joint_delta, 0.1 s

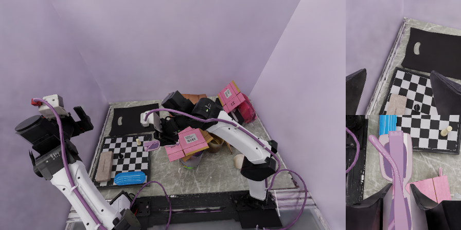R joints 59 116 140 -73 -24 -27, 195 123 314, -3 72 -69, 100 8 4, 24. L joints 43 59 79 -37 24 7, 269 460 386, 93 28 -26, 29 -96 0, 88. Camera -82 72 826, 63 -1 -78, -5 -100 -3

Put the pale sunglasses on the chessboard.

R518553543544513521494 L500500500500500500501
